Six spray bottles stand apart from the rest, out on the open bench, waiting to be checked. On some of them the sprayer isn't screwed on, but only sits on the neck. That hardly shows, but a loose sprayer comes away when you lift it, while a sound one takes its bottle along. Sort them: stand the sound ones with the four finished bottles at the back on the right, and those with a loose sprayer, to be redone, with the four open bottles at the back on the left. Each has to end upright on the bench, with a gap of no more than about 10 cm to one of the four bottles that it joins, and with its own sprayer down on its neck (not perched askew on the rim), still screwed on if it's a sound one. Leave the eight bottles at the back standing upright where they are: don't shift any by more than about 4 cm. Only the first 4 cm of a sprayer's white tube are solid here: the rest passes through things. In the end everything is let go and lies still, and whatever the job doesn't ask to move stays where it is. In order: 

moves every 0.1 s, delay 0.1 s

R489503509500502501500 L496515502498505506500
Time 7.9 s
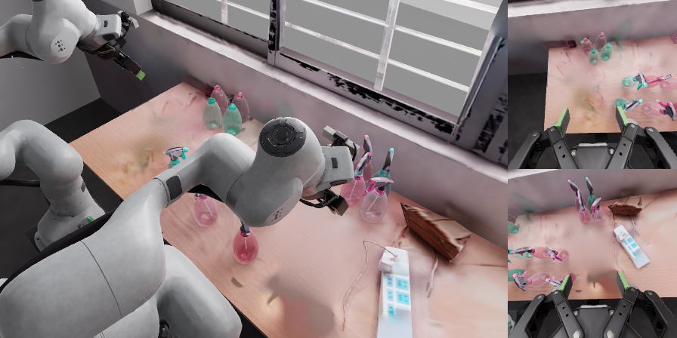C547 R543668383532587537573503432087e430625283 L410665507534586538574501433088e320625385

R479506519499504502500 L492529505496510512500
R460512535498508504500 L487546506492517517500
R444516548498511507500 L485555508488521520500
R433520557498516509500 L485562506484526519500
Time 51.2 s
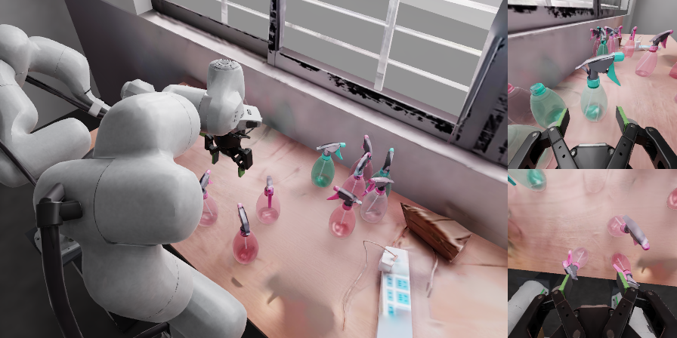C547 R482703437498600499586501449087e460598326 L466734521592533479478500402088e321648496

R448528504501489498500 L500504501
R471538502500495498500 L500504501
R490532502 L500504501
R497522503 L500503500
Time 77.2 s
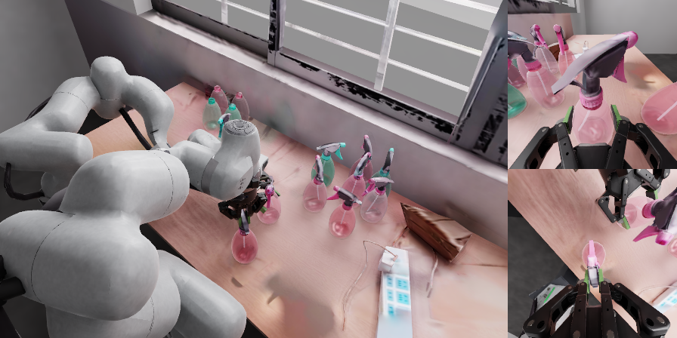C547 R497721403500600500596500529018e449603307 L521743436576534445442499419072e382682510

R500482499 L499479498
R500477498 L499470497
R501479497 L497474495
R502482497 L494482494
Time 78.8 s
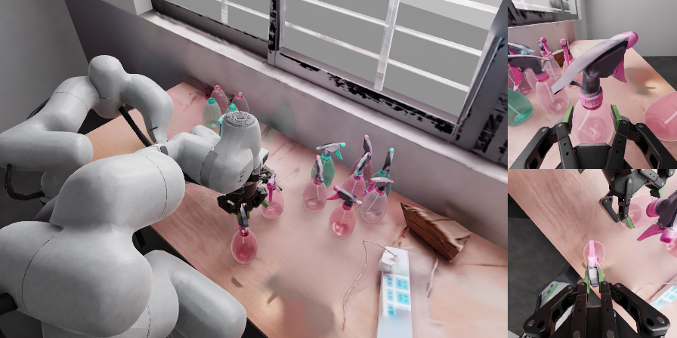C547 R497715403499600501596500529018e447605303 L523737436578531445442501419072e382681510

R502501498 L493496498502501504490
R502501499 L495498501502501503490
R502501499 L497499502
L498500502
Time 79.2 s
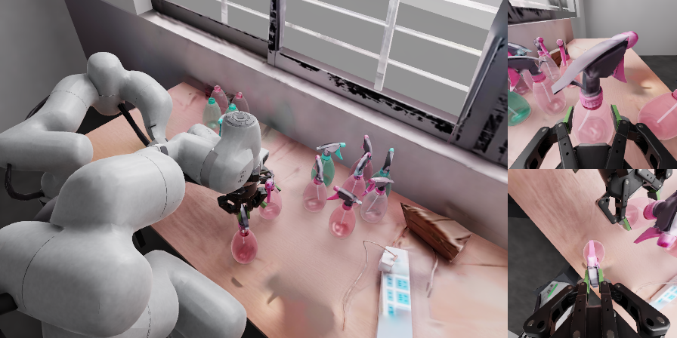C547 R497715403500600500596500529018e447605303 L521736435576533445441500419072e382678510

hold
hold
hold
hold
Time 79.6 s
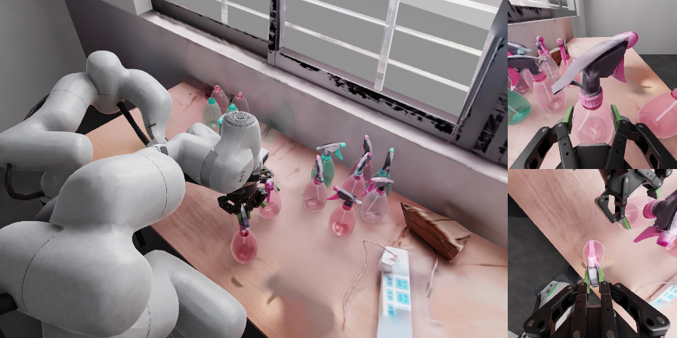C547 R497715403500600500596500529018e447605303 L521736436576534445441500419072e382677510

hold
hold
hold
hold
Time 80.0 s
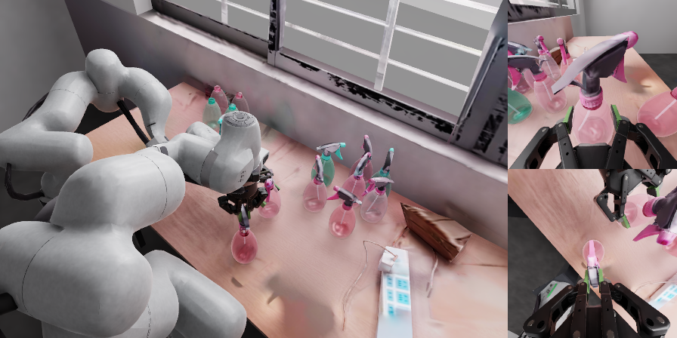C547 R497715403500600500596500529018e447605303 L520736436576535445441500419072e382675510

hold
hold
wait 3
R500501499500513500490 L492498506
R500502499500526500490 L482496512
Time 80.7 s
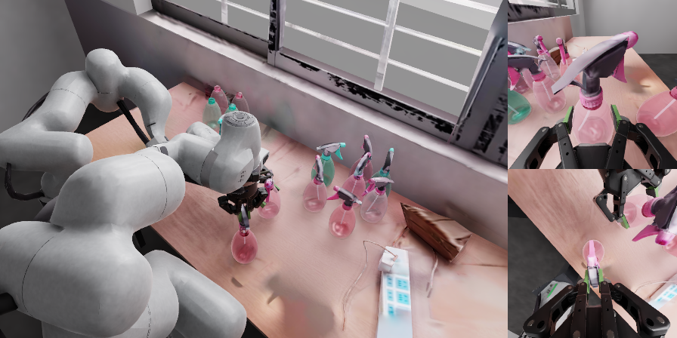C547 R497715403500600500596500527018e447605303 L520736436576535445441500419072e381675510

R501502499500535500490 L461496524
R501502499500540500490 L442496534500499500490
R501502499501542501490 L426496544500498499490
R500501500502543501490 L417496548
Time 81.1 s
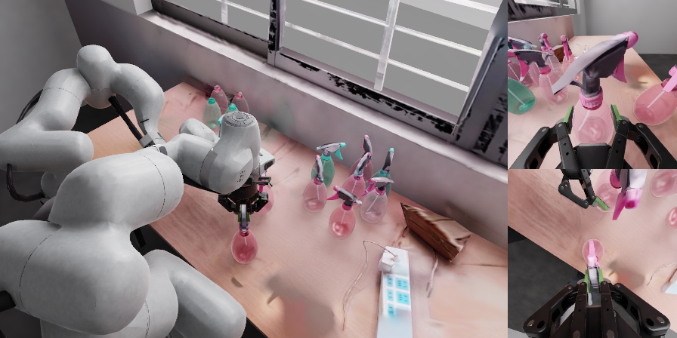C547 R498715402501600499600499493018e446605304 L512736442576535445442499418072e372672512

R500500501502543501490 L415495549501498498490
R500499500502543501490 L417495549502498499490
R500503501502530501490 L420495549503498499490
R500505501502518501490 L424496548504498499490e419451461
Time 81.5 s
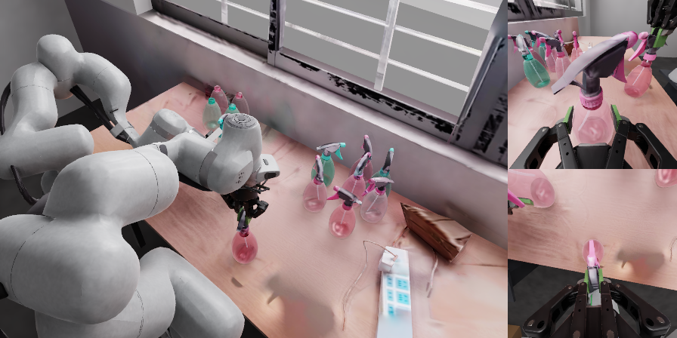C547 R498717402501600498588498452018e443605307 L489735459579533448446496416072e344662509

R499508502503508501490 L426497551505498499490e428452454
R498511502503505501490 L428497554504498499490
R499512502503503501490 L434495561503498499490
R500512503503502500490 L439495567504498500490
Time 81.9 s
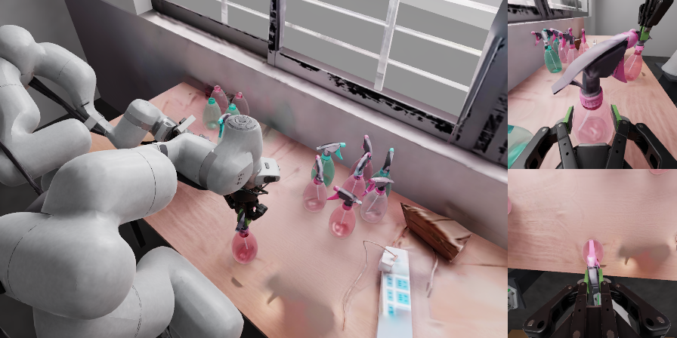C547 R498718402500600498583498444018e442606308 L466736476582533452450497413072e323648497

R500510504503502501540 L453496576504499500490
R499508504503502501540 L466496584504500500490
R499507505502502501540e492501509 L486498589504501500490
R500507505502502501540e492501509 L502499592504501499490
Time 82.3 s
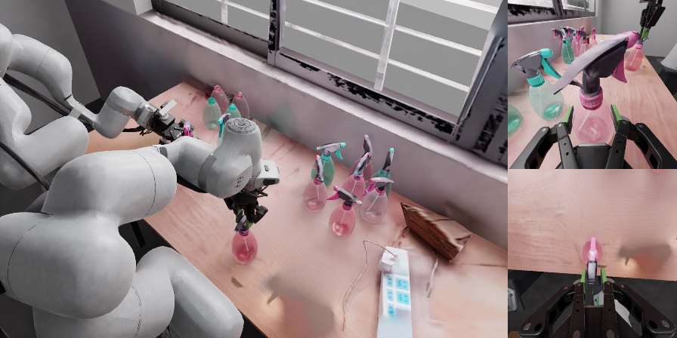C547 R498719401501600498583498444036e441606308 L450735499583533456454496411072e315639487

R500490505502502501540 L516507580504502499490e524524533
R501472505503501501531 L525515568504503498490
R506447502503501501517 L526522543503503497490
R514425498503501501505 L524527525501502496490
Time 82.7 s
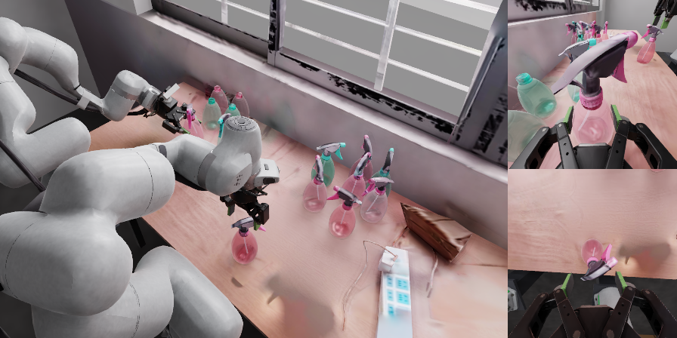C547 R498717401500600497582498443085e440606308 L450737522582538457454498411072e322639492

R532431487503500500500 L518523511500501495490
R547446478503499499500 L512518505499500494490
R547470476503498499500 L508511505500500493517
R541486478 L507508505501499494517
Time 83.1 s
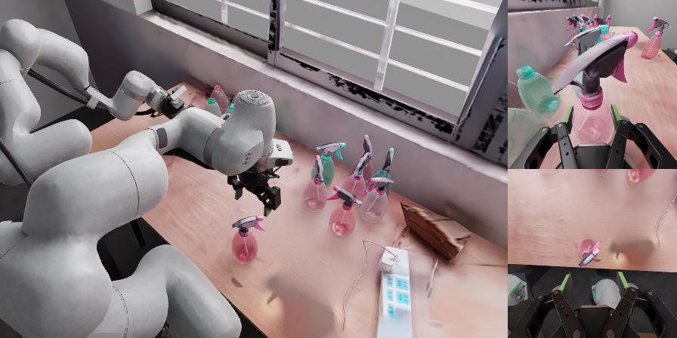C547 R506698399500600499581499441087e436609304 L453742525581538455453497412072e327643497

R524495486 L507506505501500494517
R512497494 L507505504502500494515
R505498498 L500501508502500495500
R503498500500497500500 L492498511502500495500
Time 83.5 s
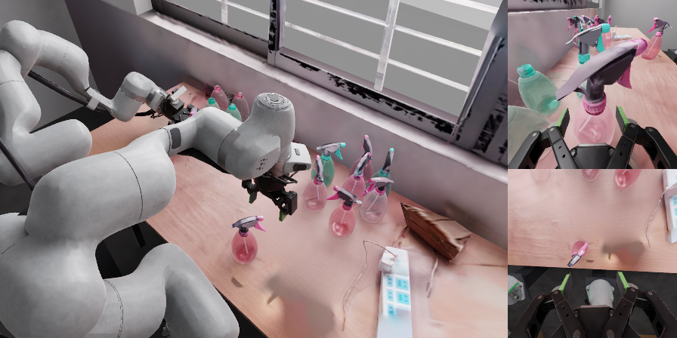C547 R514696394500600500580500440087e435610305 L453742526581538456453497412088e326644497

R503498500 L479492518501500495500
R503498500 L467487522501500495500
R503498500 L461485524501500495500
R503498500 L459484523502501497500
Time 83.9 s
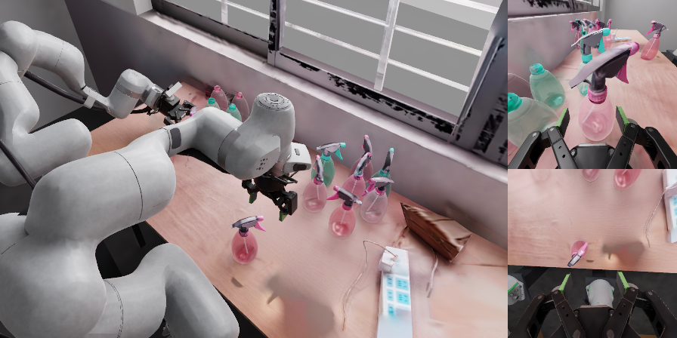C547 R514696394500600500580500440087e435610305 L448740530582536456454497411088e323644496

R503498500 L467487517502501498500
R502498500 L475490513503501499500
L487495506503502499500
L495499502503502499500
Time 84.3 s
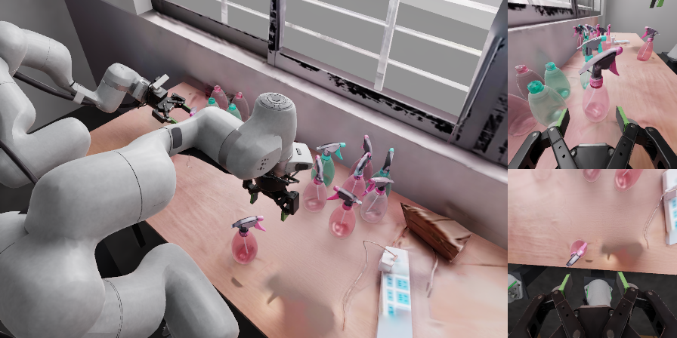C547 R515696394500600500582500442087e435610306 L437735536583534457455498411088e319642492

R499500502 L499502501502502499500
R499501502 L500503501
R499501502 L499503501
L499503501503501499500
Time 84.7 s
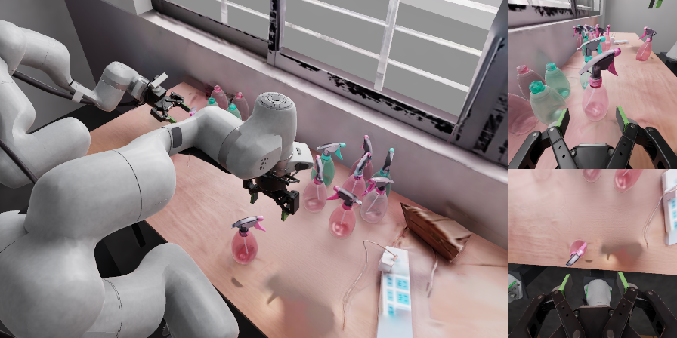C547 R515696394500600500582500442087e434610306 L437735536583534456454497411088e319641491

L499503501503501499500
L499503501503501499500
L499504501503501499500
L499504501503501499500
R499500502 L500503502
R499500502 L500502502
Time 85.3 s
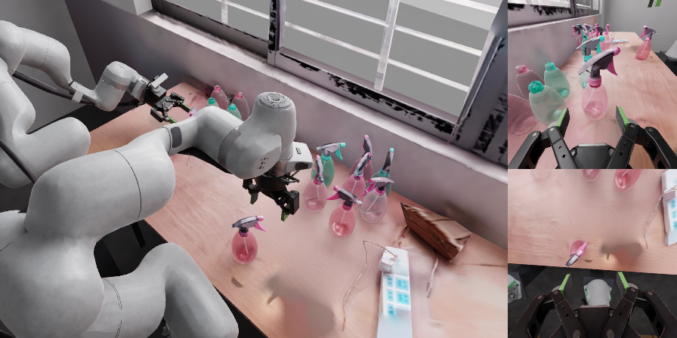C547 R515696394501600500582499442087e434610306 L436735536583535456454498411088e319641491

R499500502 L500502502
R499500502 L500502502
R499500502 L500502502
R499500502 L500502502
L500502502
L501501502
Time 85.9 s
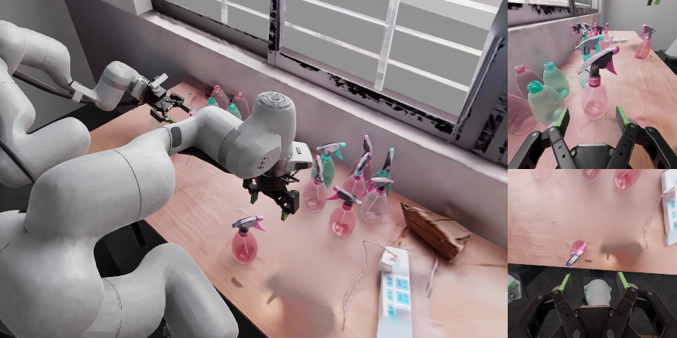C547 R515696394501600500582499442087e434610306 L436735536582536456453498412088e319641491

L502501502
L503501502
L503501501
L503501501
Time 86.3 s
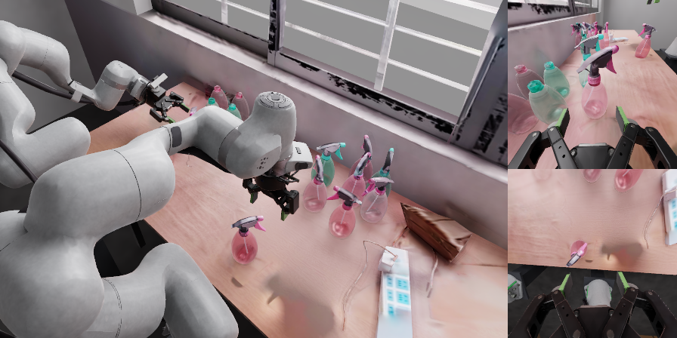C547 R514696394500600500582500442087e434610306 L436735536582536456453499412088e318641491

L503501501
L503501501
L503501501
L496500488
L489500476
L479499453
